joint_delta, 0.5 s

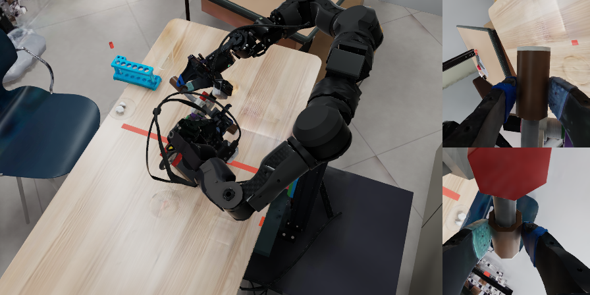R joints 61 40 -74 99 -22 32 -16, 392 1 280, 65 54 -54, 33 44 84, 25. L joints -56 -48 68 88 62 8 -72, 247 48 243, -24 -75 -61, 41 49 -77, 25. Camera -20 739 1240, 21 -52 -83, -93 -38 0

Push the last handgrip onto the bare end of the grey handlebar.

R501498495503486498507475 L481516491469495498486475
